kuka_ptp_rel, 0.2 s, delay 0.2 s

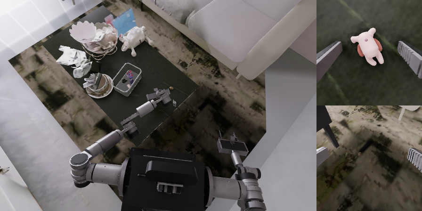R joints 65 -68 -68 -137 27 64 3, 320 -412 115, 79 -3 -61, -2 -100 2, 92. L joints -137 -118 135 -36 2 82 -74, 574 106 18, 30 14 -94, 40 -92 -1, 67. Camera 60 49 1223, 34 2 -94, 11 -99 2

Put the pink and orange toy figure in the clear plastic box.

L: PTP_REL {A1 0.05, A2 0.03, A3 -0.04, A4 -0.30, A5 0.09, A6 0.10, A7 -0.17}
L: GRIP(0.0)
